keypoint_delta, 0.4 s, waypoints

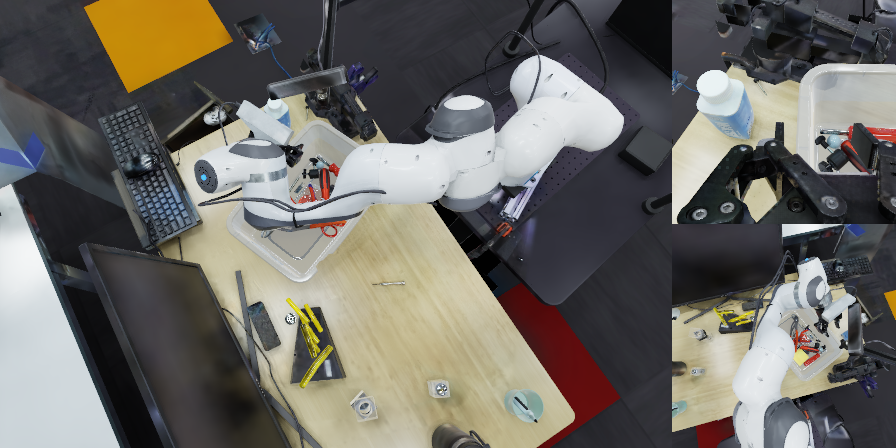R -122 1064 537, 39 71 59, 82 3 -58, 62. Camera 1252, 0 96 28, 100 0 0

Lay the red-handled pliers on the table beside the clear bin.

R530509452508553431460549396
